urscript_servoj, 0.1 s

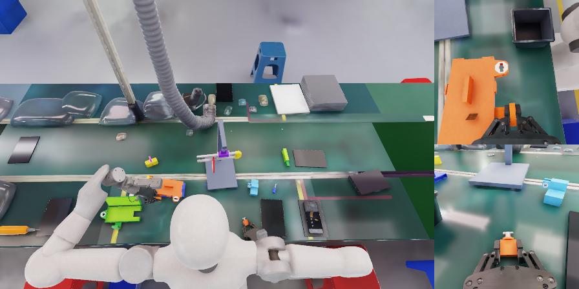R joints -12 76 -83 -119 12 -43 -59, 204 -203 14, 90 34 -26, 36 -93 0, 25. L joints -110 84 106 -115 -39 23 -79, 293 231 193, -6 -54 -84, -100 6 3, 8. Camera -97 -16 1244, 55 -3 -84, -4 -100 2
servoj([-0.2154, 1.3324, -1.4415, -2.0843, 0.2098, -0.7428, -1.0381]) # right
rq_move(164) # right
servoj([-1.9246, 1.4731, 1.8501, -2.0066, -0.6728, 0.4085, -1.3852]) # left
rq_move(226) # left

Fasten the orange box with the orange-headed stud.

servoj([-0.2147, 1.3324, -1.4415, -2.0843, 0.2131, -0.7435, -1.0366]) # right
rq_move(254) # right
rq_move(255) # left
